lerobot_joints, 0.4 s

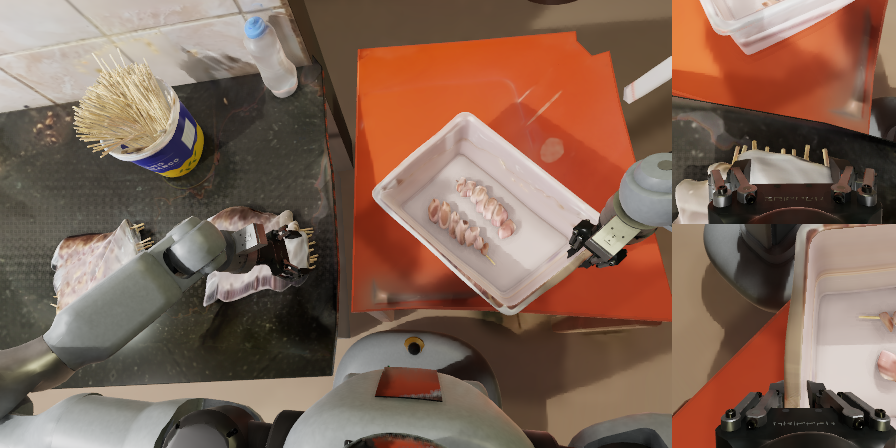R joints -127 -25 65 113 7 8 -64, 310 -317 39, -15 9 -98, 72 69 -5, 22. L joints 161 -1 -95 -123 -39 30 36, 316 231 34, 16 -45 -88, -95 -32 -2, 75. Camera 137 -8 973, 25 18 -95, 5 -98 -17
{"right_j1.pos": -126.9, "right_j2.pos": -25.0, "right_j3.pos": 65.4, "right_j4.pos": 112.9, "right_j5.pos": 6.6, "right_j6.pos": 7.8, "right_j7.pos": -64.3, "right_grip.pos": 22, "left_j1.pos": 160.7, "left_j2.pos": -0.9, "left_j3.pos": -95.5, "left_j4.pos": -123.3, "left_j5.pos": -39.3, "left_j6.pos": 30.4, "left_j7.pos": 36.0, "left_grip.pos": 73}

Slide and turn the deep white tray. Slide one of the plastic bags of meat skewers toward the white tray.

{"right_j1.pos": -129.0, "right_j2.pos": -31.6, "right_j3.pos": 67.3, "right_j4.pos": 101.4, "right_j5.pos": 1.5, "right_j6.pos": 23.0, "right_j7.pos": -62.2, "right_grip.pos": 0, "left_j1.pos": 163.9, "left_j2.pos": -1.2, "left_j3.pos": -92.1, "left_j4.pos": -133.8, "left_j5.pos": -36.3, "left_j6.pos": 28.9, "left_j7.pos": 31.3, "left_grip.pos": 33}
